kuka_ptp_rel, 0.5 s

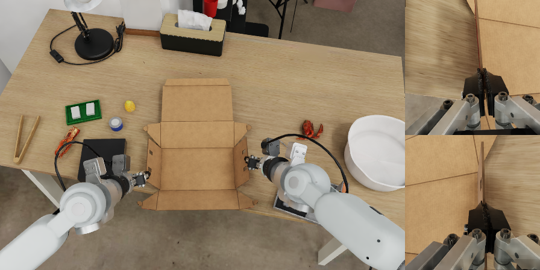R joints 43 47 -95 90 143 -18 17, 642 -104 69, 48 41 -78, 13 -91 -39, 3. L joints 27 -38 8 -114 -125 26 -62, 551 176 69, 58 -25 -78, 15 -90 40, 2. Camera 170 -43 1049, 48 7 -88, 15 -99 0

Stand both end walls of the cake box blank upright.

R: PTP_REL {A1 3.25, A2 8.71, A3 -0.54, A4 2.14, A5 1.50, A6 1.61, A7 15.63}
R: GRIP(0.0)
L: PTP_REL {A1 -14.55, A2 -7.04, A3 14.80, A4 1.57, A5 -0.95, A6 -2.38, A7 -17.01}
L: GRIP(0.0)
